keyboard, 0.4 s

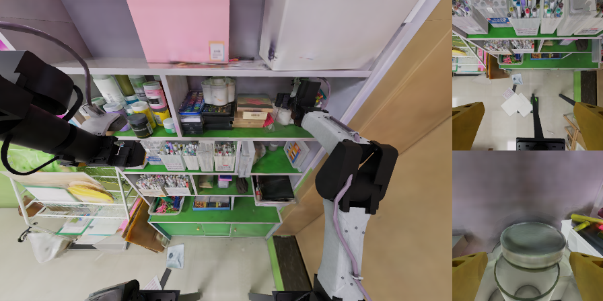R 319 226 635, 19 11 98, 98 -1 -19, 88. L -279 246 231, -1 89 46, 100 0 1, 94. Camera 610, 1 67 74, 100 -1 0

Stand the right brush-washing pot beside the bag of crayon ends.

R> w1 x1
